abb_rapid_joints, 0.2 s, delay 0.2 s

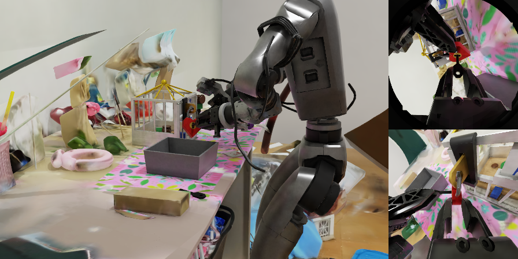R joints -19 -29 40 -11 56 22 -8, 250 10 72, 55 67 -50, 51 -75 -43, 16. L joints -39 55 -105 -27 54 67 13, 237 60 87, 84 -43 -32, -11 44 -89, 17. Camera -66 1226 368, 26 -94 -24, -96 -26 0
T_ROB_R: MoveAbsJ [-18.9,-28.6,40.3,-11.1,56.3,22.1,-8.4], vmax, fine, tool0;
T_ROB_R: g_MoveTo 15.9;
T_ROB_L: MoveAbsJ [-38.7,54.6,-104.6,-26.6,54.1,67.4,13.4], vmax, fine, tool0;
T_ROB_L: g_MoveTo 17.2;

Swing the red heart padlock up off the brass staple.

T_ROB_R: MoveAbsJ [-18.9,-28.8,40.4,-10.9,56.3,21.9,-7.6], vmax, fine, tool0;
T_ROB_R: g_MoveTo 0.0;
T_ROB_L: MoveAbsJ [-37.3,55.2,-97.4,-34.2,44.8,66.3,9.9], vmax, fine, tool0;
T_ROB_L: g_MoveTo 0.0;
